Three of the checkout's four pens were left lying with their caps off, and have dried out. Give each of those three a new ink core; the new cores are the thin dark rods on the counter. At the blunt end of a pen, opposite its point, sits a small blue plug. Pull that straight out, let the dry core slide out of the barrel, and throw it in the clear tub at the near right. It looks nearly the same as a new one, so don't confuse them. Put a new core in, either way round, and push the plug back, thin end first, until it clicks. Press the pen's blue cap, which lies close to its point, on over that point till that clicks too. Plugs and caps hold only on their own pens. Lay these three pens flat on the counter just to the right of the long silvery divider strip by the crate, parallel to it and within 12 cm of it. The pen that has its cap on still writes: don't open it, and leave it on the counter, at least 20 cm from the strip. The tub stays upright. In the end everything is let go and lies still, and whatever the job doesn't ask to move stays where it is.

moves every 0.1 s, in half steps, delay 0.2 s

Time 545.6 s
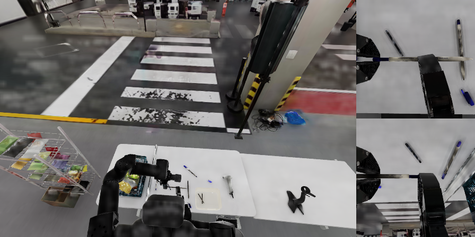C546 R502819362489549586504413550008e574756278 L479819364503600500490500400006e421702341

R483494497 L526496496e506516497
R475492496501496506494 L530494495501504494495e497516496
R465490493499494508494 L535494490498504490495
R465490493499494506494 L533492493499504492495
R471490494501496506494e492506489 L530494495499502494495
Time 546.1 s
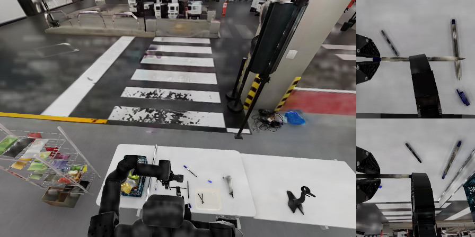C546 R502819362488549586504413550008e574756278 L481819364502600500490500401006e424705341

R471490496501496506494e492506487 L530494495501502494495
R471492494501496506494 L528494496501502494495
R469490497501496506494 L528492496499504494495
R477492498501496506494 L522494497499502494495
R484494499 L516496497
